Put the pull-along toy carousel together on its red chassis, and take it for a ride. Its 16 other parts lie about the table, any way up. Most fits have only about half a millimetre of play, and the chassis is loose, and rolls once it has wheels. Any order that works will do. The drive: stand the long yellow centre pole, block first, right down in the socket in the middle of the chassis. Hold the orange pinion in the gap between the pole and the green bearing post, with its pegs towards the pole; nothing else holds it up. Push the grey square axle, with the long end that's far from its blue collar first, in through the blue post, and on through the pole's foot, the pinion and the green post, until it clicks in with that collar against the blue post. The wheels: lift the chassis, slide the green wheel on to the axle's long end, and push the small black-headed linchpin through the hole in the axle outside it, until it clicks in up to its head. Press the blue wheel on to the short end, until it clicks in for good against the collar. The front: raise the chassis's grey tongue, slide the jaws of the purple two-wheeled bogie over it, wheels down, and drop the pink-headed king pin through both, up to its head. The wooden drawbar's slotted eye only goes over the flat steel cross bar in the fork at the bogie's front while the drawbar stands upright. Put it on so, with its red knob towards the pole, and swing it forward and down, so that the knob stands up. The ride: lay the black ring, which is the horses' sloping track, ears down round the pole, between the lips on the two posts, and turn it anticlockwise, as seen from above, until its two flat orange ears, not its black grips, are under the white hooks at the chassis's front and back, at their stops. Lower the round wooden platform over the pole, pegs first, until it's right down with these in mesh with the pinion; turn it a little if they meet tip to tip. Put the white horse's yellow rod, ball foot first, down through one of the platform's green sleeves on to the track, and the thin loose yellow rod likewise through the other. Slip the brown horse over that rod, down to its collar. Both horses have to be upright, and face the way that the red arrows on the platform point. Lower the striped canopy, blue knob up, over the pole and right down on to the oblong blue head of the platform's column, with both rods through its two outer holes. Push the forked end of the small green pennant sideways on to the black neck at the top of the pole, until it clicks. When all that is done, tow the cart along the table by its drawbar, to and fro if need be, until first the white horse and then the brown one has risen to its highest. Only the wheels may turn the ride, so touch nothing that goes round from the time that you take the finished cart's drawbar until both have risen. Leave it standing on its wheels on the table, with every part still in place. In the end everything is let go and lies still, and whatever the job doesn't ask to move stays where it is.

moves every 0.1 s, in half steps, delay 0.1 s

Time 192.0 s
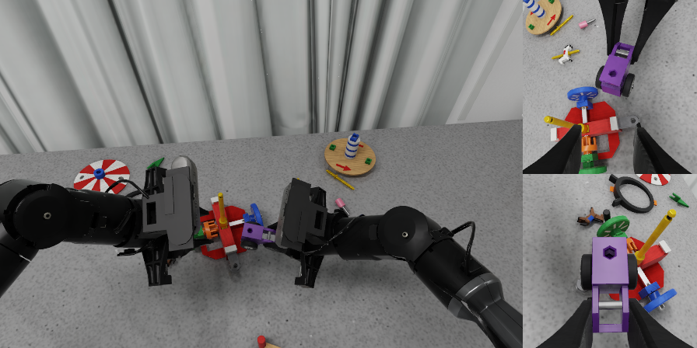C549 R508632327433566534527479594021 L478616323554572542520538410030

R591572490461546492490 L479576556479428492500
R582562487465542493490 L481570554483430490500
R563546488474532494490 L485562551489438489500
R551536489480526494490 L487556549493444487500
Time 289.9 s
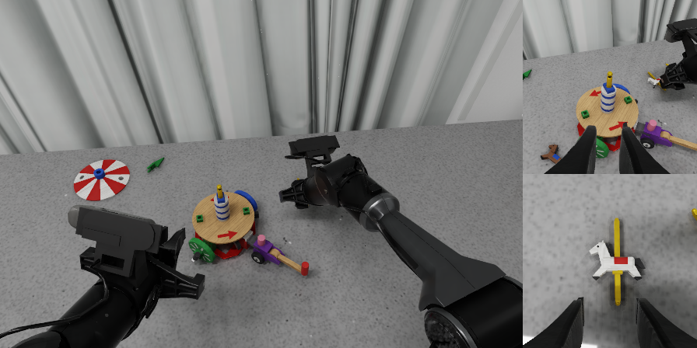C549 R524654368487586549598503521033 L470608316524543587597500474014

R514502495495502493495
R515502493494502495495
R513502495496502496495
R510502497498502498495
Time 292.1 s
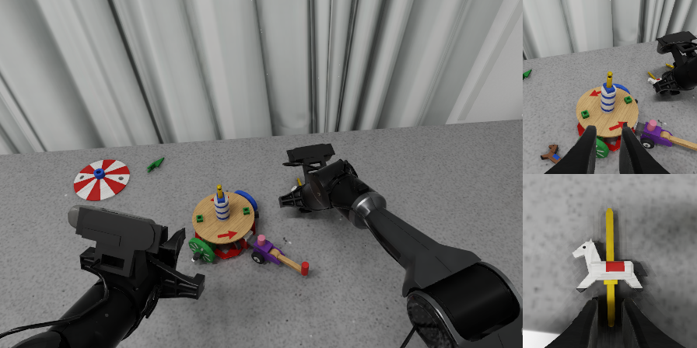C549 R525664371490589545598500521015 L470608316524543587597500474014

R499494506
R499494506
R499494506
R499494506
R500496504
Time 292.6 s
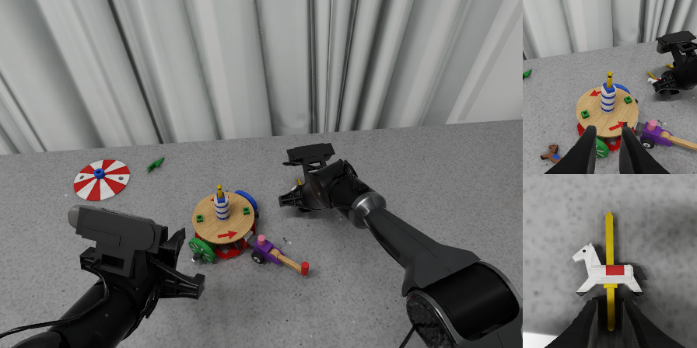C549 R525664371490588546598500520015 L470608316524543587597500474014

hold
hold
R500500500500498500485
R500500500500498500485
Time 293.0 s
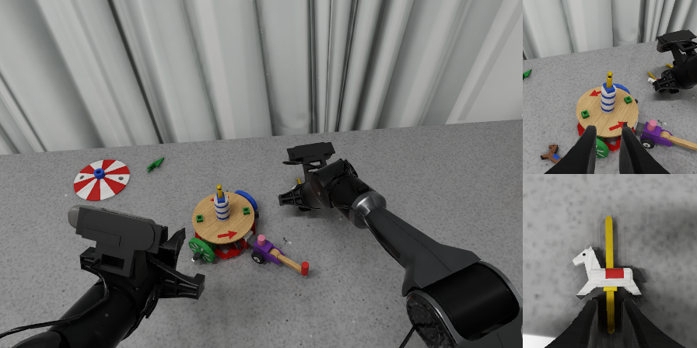C549 R525663372490588547598501520010 L470608316524543587597500474014

hold
hold
hold
hold
hold
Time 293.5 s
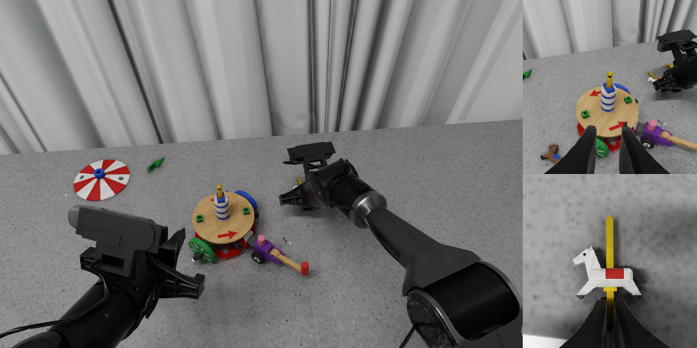C549 R525663372490588547598500520004 L470608316524543587597500474014

hold
hold
R500470500 L489452505489494485500
R500440500 L477404508479486470500
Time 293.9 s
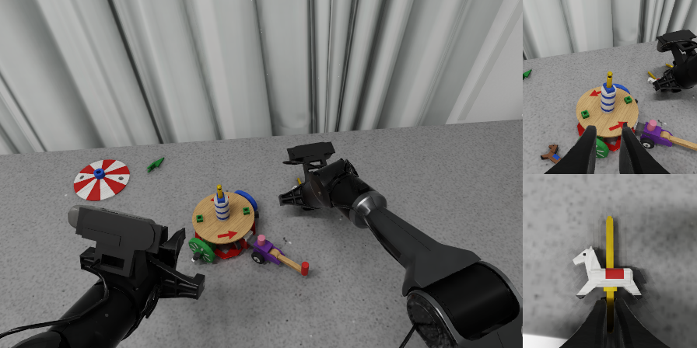C549 R525663372490588547598501521004 L471607316524543587597499474014

R490414453493488505497 L477408506464484458512
R483402402489476511497 L484440501452488453512
R466412364482460518497 L504480498448496453506
R452434345478448524497 L520500498450500453500
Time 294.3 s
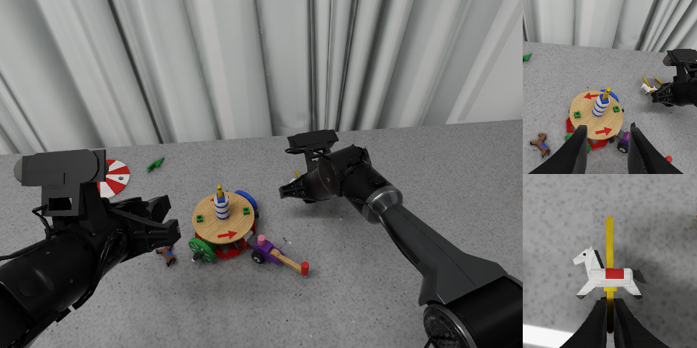C549 R523649365482588544596506528004 L466592317526553581595473487026

R436460347479438530497 L534510501456504454500
R425472354481432536497 L540514502460506454500
R418472370490432545497 L544520506464508454500
R413470381495434550497 L544524506468506457500
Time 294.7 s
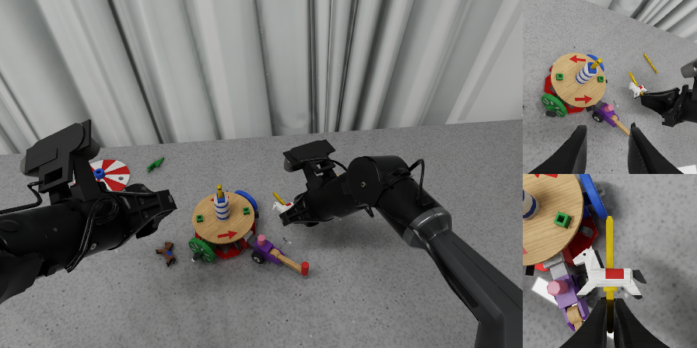C549 R514639342455585528579523557004 L468596318536566565588452500026

R409460399503440557497 L543532508474506459500
R410452411507446559497 L541538510477504462500
R414446428510456561497 L535538511483504468500
R421444440513462559497 L531534509486502473500
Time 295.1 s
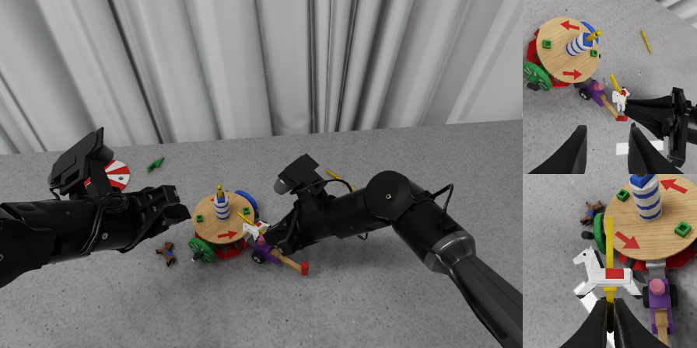C549 R500630327424564513544536582004 L472605319547571552580440509026

R428444457513472555497 L528524507492502475500
R433444470513478553497 L524518504494500477500
R436450474510484547497 L522504504498500480500
R440456474506486543497 L520492502500500482500
